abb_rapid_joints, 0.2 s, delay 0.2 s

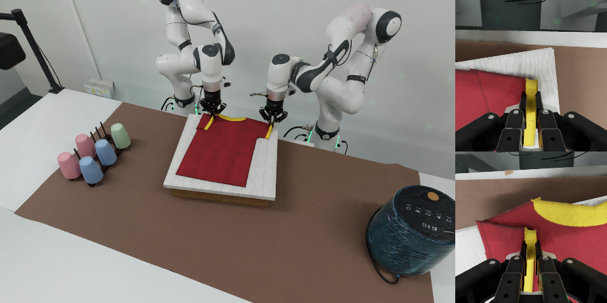R joints 23 -36 25 -156 17 123 -141, 227 -136 135, 0 0 -100, 4 100 0, 12. L joints -39 -41 -20 -161 -14 121 135, 188 145 128, 0 0 -100, -3 100 0, 12. Camera 1245 288 1047, -65 -22 -73, -33 95 0
T_ROB_R: MoveAbsJ [23.4,-35.9,25.3,-156.0,17.1,122.8,-140.8], vmax, fine, tool0;
T_ROB_R: g_MoveTo 11.5;
T_ROB_L: MoveAbsJ [-39.1,-41.0,-19.7,-160.8,-14.3,121.1,134.8], vmax, fine, tool0;
T_ROB_L: g_MoveTo 11.6;

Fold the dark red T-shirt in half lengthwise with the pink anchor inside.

T_ROB_R: MoveAbsJ [23.5,-36.0,25.4,-156.4,17.2,123.1,-140.8], vmax, fine, tool0;
T_ROB_R: g_MoveTo 0.0;
T_ROB_L: g_MoveTo 0.3;
